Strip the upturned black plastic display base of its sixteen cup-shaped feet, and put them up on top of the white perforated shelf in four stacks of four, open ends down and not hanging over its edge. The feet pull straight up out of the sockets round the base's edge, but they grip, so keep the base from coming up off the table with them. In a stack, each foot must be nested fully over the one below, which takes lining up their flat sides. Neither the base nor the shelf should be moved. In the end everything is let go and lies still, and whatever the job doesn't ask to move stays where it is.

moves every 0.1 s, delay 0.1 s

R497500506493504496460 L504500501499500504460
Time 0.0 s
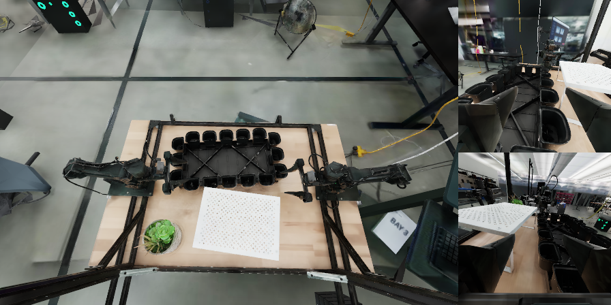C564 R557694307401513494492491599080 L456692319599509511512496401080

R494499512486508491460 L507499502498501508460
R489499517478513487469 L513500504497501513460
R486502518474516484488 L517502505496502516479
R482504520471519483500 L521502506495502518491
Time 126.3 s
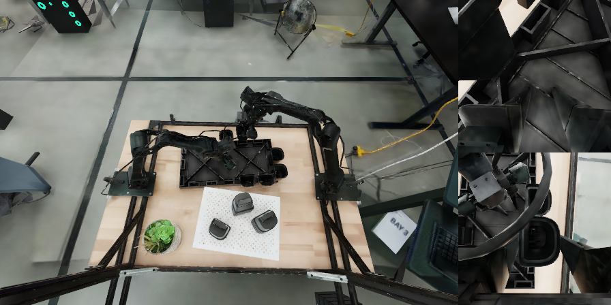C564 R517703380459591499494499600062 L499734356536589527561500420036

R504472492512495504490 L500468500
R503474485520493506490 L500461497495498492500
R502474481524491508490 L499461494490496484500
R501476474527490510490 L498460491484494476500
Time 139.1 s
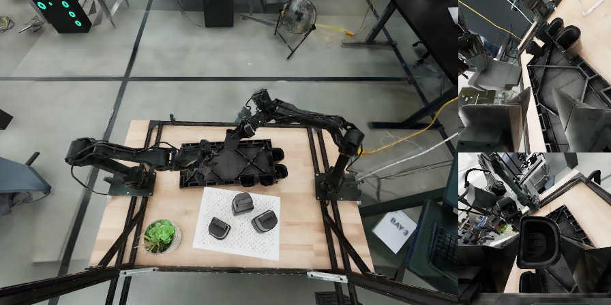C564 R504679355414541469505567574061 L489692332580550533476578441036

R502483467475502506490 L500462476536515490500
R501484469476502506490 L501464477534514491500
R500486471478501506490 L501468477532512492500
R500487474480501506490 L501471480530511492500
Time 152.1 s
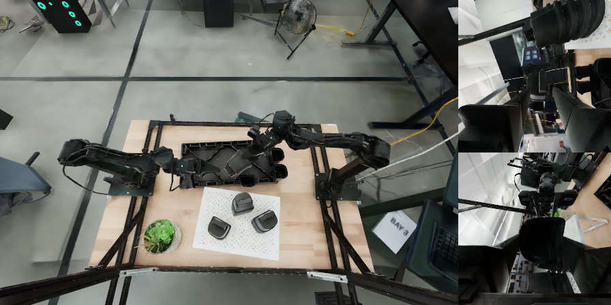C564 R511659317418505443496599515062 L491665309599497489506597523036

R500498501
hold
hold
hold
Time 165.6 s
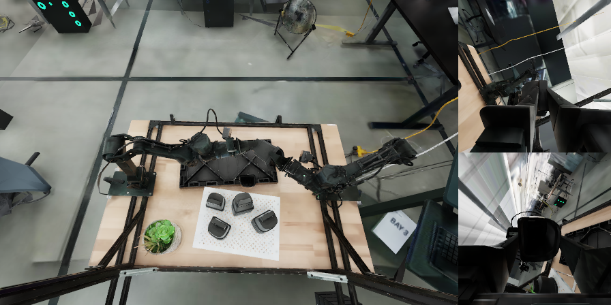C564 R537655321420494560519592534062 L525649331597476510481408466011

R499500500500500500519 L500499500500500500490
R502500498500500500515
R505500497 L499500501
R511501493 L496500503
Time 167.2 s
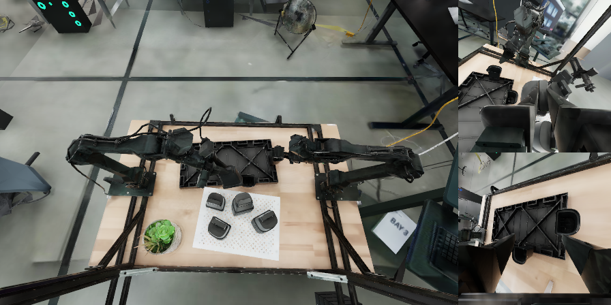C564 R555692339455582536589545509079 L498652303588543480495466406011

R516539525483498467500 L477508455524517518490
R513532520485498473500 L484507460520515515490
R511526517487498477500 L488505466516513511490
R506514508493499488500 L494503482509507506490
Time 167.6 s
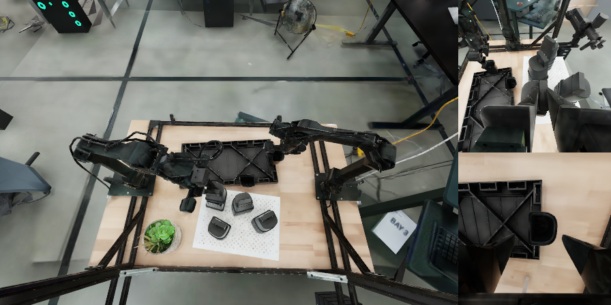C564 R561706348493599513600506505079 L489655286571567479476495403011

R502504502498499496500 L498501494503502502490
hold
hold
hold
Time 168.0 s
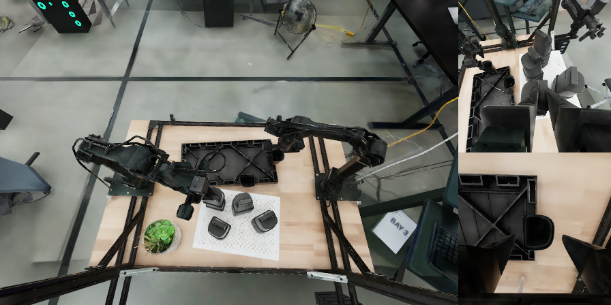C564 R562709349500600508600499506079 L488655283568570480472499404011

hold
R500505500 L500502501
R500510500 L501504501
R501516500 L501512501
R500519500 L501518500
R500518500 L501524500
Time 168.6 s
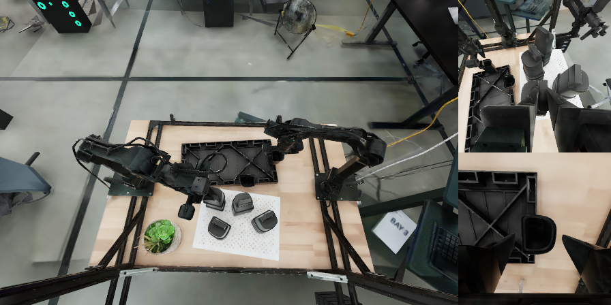C564 R562713349500600508600499506079 L489659283568571481473499404011

R500514501 L500525500
R500507500499501500467 L500525500
R500503500500501500467 L500523499
R500501500500500500478 L501516500
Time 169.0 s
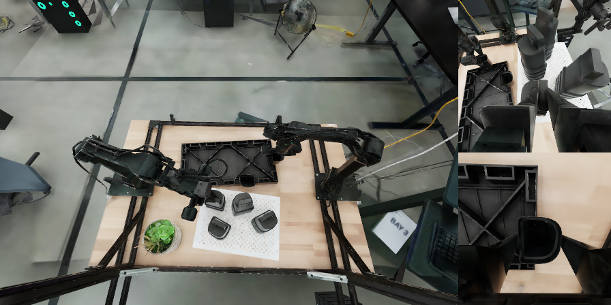C564 R562718349500600508600499506065 L489669283568571481473500404011

R501501500500500500486 L500510500
R501501500500500500486 L500504500500500500526
R500501500499500500486 L500501499500500500526
L500499500500500500521
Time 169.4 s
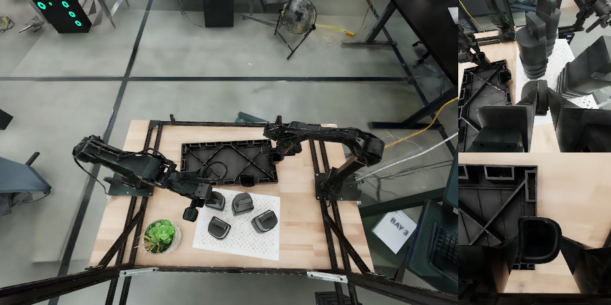C564 R562718349500600508600499506062 L489673283568571481473500404023

L500500500500500500505
hold
hold
L497493500
L494488501
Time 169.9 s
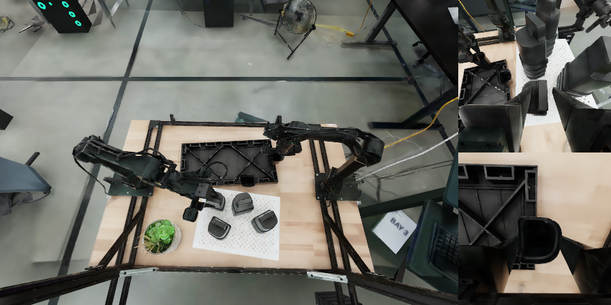C564 R562718349500600508600499506061 L489672283568571481473500404036

L490477502
L488470503
L494480513500499502500
L502492523500498504500
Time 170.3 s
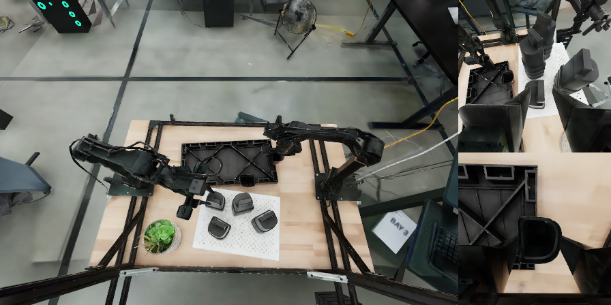C564 R562718349500600508600499506061 L485663285568571481474499403036

L511509533500497506500
L516518538501497507500
L520529543501496509500
L523534547501495509500
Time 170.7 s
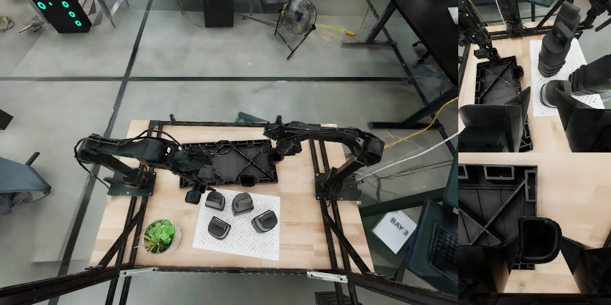C564 R562718349500600508600499506061 L491668298562577484478498402036

L524541548501496510500
L525545549501496509500
L525548546502496509500
L525550545502495508500
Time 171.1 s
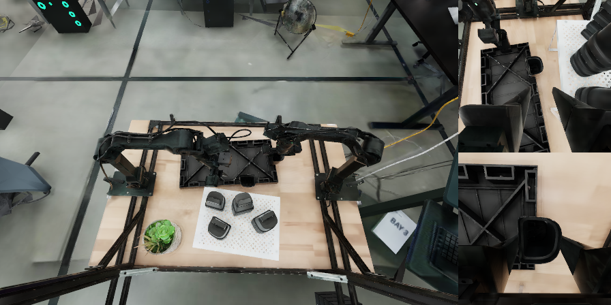C564 R562718349500600508600499506061 L502688320551586490485497401036

L525552543502496507500
L524553542502496506500
L522553538502496505500
L521552536502497505500
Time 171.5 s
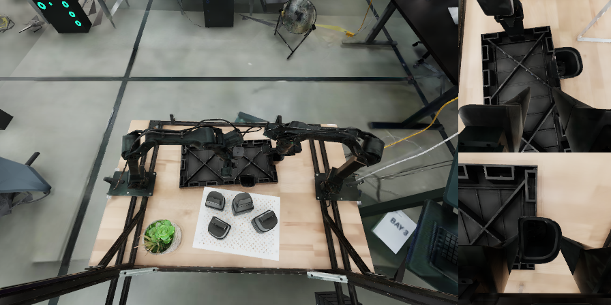C564 R562718349500600508600499506061 L511709336543590495491498400036

L517549529501498504500
L514545524501498502500
L509537513
L504530504
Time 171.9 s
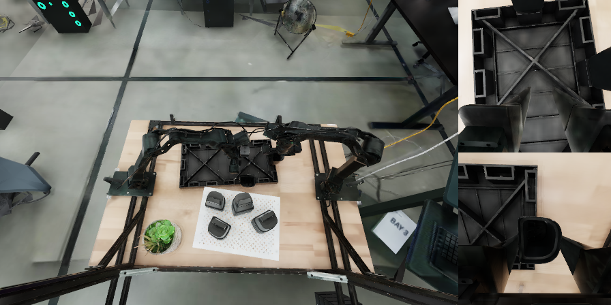C564 R562718349500600508600499506061 L516726345539592497494500400036

L501521500
L501513500
L499509499500500501500
L496509498
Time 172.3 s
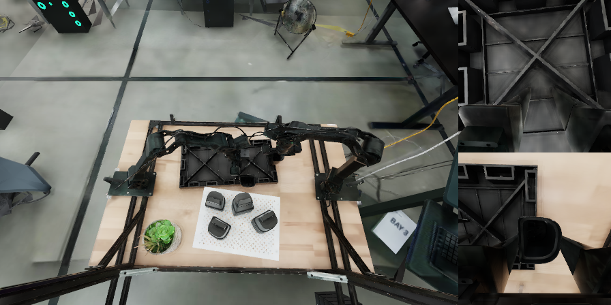C564 R562718349500600508600499506061 L517734345539592498494500400036

R500499500 L494512498499500503500
R499499500501500501490 L491515497499500505500
R499496500 L491514498499500505500
R500492500 L492513498499500504500
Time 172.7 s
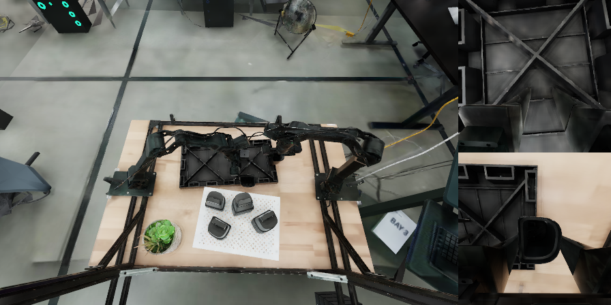C564 R562718349500600508600500506061 L517735345540592497494500400036

R500486500 L493512498499500504500
R499481501 L494510497499500504500
R499475501 L495509498500500503500
R499470501500500501490 L496507499
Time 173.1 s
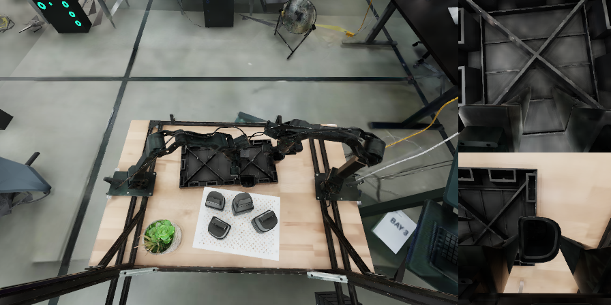C564 R562713349500600508600500506062 L517735345540592497494499400036

R500469500 L501496500500500499500
R501469500 L506486502501500496500
R496469497503501506490 L502477501
R491469495506502511490 L500468500
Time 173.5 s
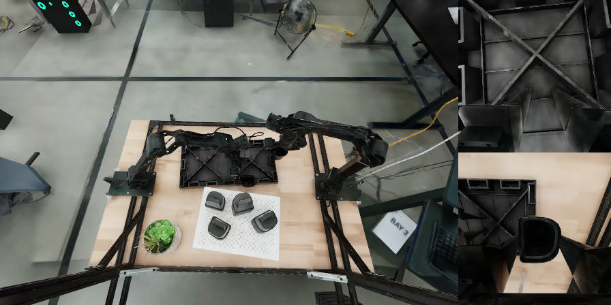C564 R562701349499600508600500506062 L517734345539592497494500400036

R486470492508503517490 L500458498495496494500
R483469490510504521490 L499457495490491488500
R481470488511504525490 L498454493484487482500
R480470488511504527490 L498452491481485478500
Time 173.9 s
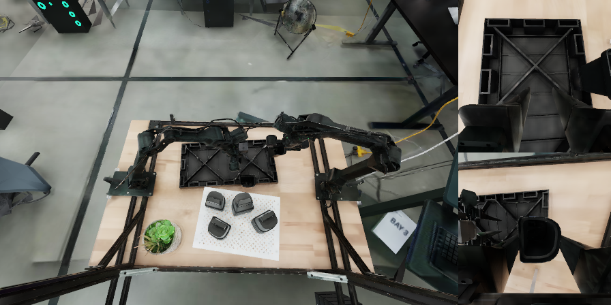C564 R556690346477595521597523503062 L517717344549587493502491400036

R479471487511505529490 L497449490478483475500
R478471486511505529490 L496449490477482473500
R478471486511505530490 L495449490475482472500
R478471486511505530490 L494448490474482472500
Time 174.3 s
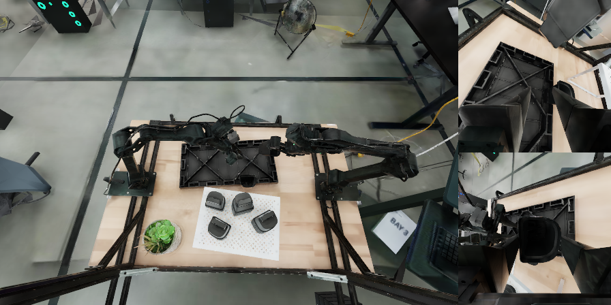C564 R547680341446575538582557505062 L515697341577562486518458411036

R480473485510505530490 L493449490474483472500
R481473485509505530490 L493450491474483471500
R483474486508505529490 L492453492473484471500
R485475486507505527490 L491455493474485471500
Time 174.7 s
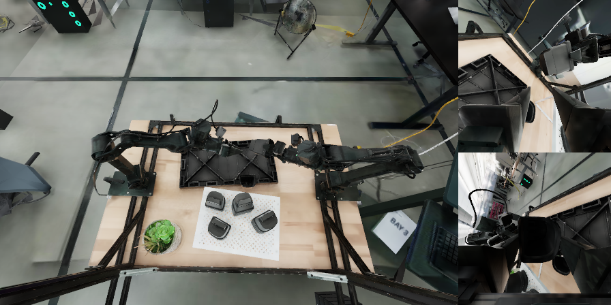C564 R537669334423536553550586513062 L512675338598519495513419443036

R488478487506505525490 L491460494475487473500
R489480488505505522490 L491463495477488474500
R492484491504505518490 L492472497480490479500
R494487492503504515490 L493477498484492482500
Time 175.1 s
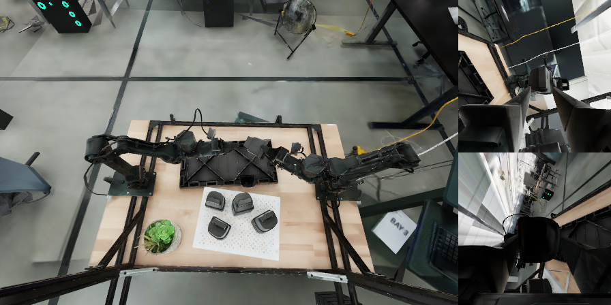C564 R532663330420510560525595519062 L509662336599489510493405470036

R497492496502502508490 L496488499491495490500
R499496499 L498496499497498496500
hold
R501498500
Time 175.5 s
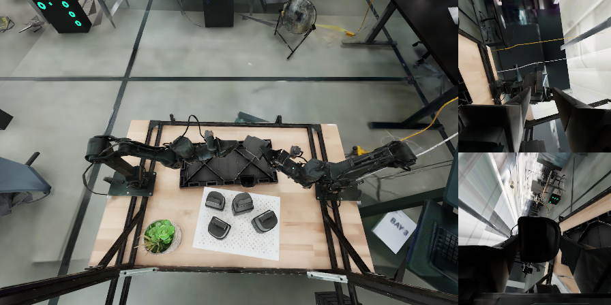C564 R531660329422500562517596521062 L508658336596479518483404480036

R501498500
hold
hold
hold
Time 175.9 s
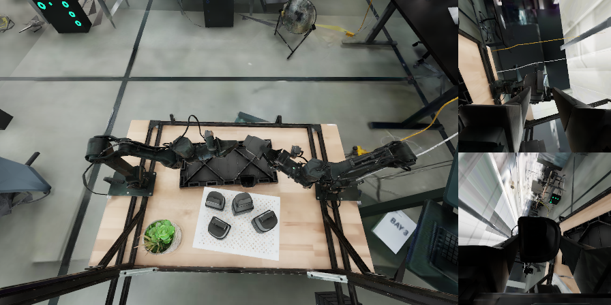C564 R531660329422500562517596521062 L508658336596479518483404480036

L507499502
L513497504
L520494506
L523494507
L519495506
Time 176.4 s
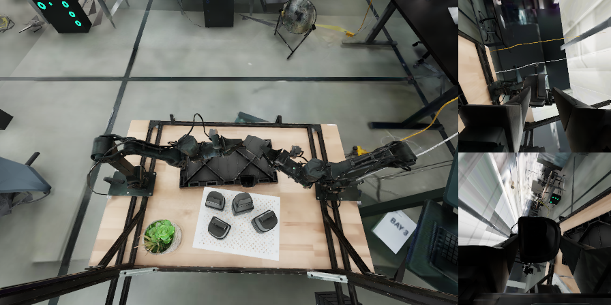C564 R531660329422500562517596521062 L514657337596479518483404480036

L513497504
L506498502500500501464
L502499501500500501464
L501499501500500500477
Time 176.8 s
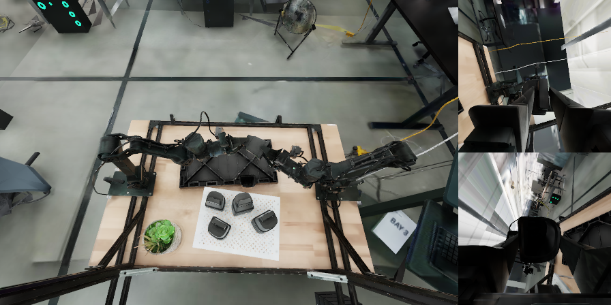C564 R531660329422500562517596521062 L518656338596480518484403480017

L501499501500500500490
R500500500500500500519 L501499500500500500490
R500500500499500500519 L500499501500500499490
R502500498500499500515
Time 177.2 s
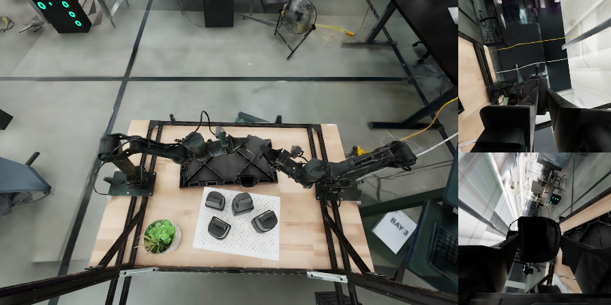C564 R531660329422500562517596521078 L519656338596480518483404480011

R504500496 L499500501
R511500494 L496501503
R516500492 L494501504
R512509489503494492500 L490497496506502505490
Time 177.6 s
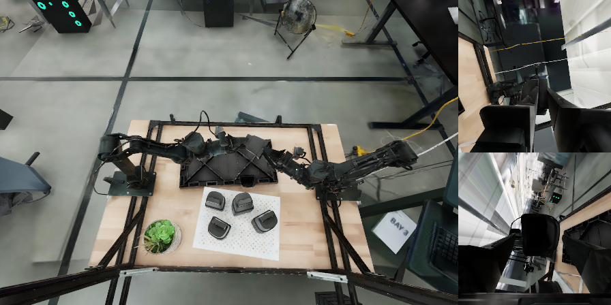C564 R533660327421500561516596521080 L518656339596480518484404480011

R506515489507487486500 L486494488513505509490
R499524488512480479500 L482492480520508513490
R495527487514476475500 L481491475524509516490
R492533487515472471500 L479491467526511518490
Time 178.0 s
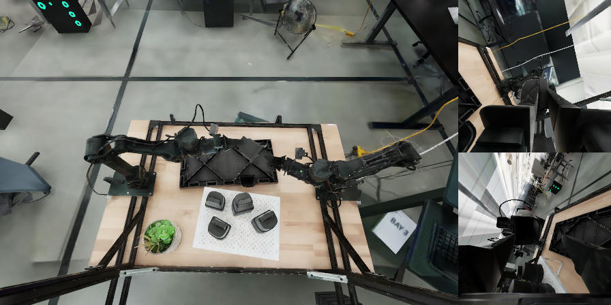C564 R535666322412513545531588535080 L512653334599490507493408462011

R490534488515471470500 L478490464528512518490
R488537489514469469500 L477491460529514518490
R488537490514468468500 L477492459530515519490
R488539492513467468500 L477494457530516519490
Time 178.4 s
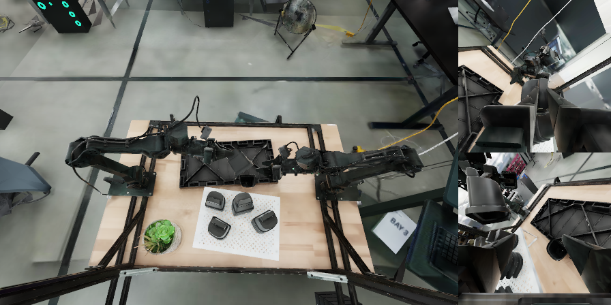C564 R530682318416553508543558568080 L502649317597519486503434425011

R488539493512467469500 L477495457530517519490
R488538495511467470500 L479498456529517518490
R489538495511467471500 L481500458528517517490
R491534495509468473500 L486504460526517516490
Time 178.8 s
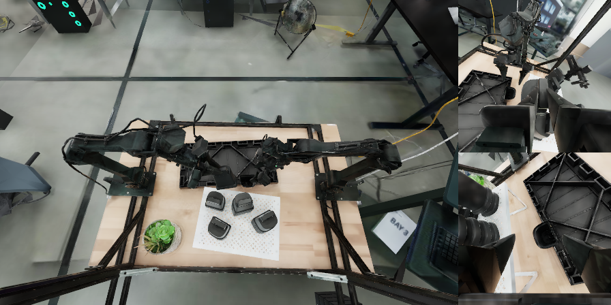C564 R526696316443581487528535589080 L494647301586545477494465406011

R492531495508470475500 L488507462524516515490
R494525496507475480500 L492507468520514512490
R495521496506479484500 L494507473516512510490
R498511498503488491500 L498505486509506506490
